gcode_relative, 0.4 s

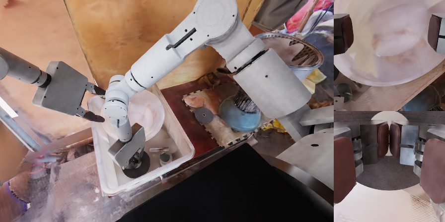R 395 -31 151, 8 0 -100, 41 -91 3, 24. L 616 9 383, 25 -39 -88, 64 -61 46, 101. Base. Head -29 48. Camera 54 -30 896, 58 -32 -75, -48 -88 0

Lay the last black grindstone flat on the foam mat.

T1 G91 G1 X-1.6 Y3.7 Z6.0 A0.0 B0.0 C0.0 S60.5
